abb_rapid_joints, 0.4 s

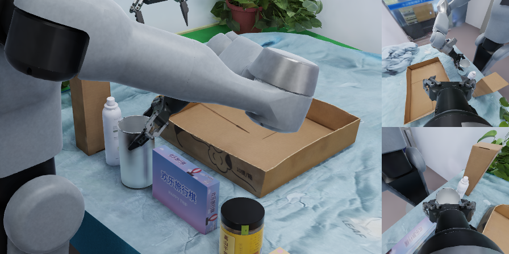R joints 0 64 -62 85 26 -1 -70, 309 68 115, -50 50 -71, 71 71 0, 101. L joints 131 42 -75 -76 -62 -17 73, 490 165 300, -17 -65 -74, -92 37 -11, 101. Camera -332 -904 809, 56 66 -50, 77 -64 0
T_ROB_R: MoveAbsJ [0.1,64.0,-61.8,85.1,25.7,-1.0,-70.0], vmax, fine, tool0;
T_ROB_R: g_MoveTo 101.4;
T_ROB_L: MoveAbsJ [131.5,42.1,-75.2,-75.9,-61.7,-16.8,73.0], vmax, fine, tool0;
T_ROB_L: g_MoveTo 101.4;

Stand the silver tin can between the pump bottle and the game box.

T_ROB_R: MoveAbsJ [3.5,61.6,-60.2,84.5,28.4,0.2,-74.5], vmax, fine, tool0;
T_ROB_L: MoveAbsJ [131.4,42.1,-75.1,-75.9,-61.8,-16.8,73.0], vmax, fine, tool0;
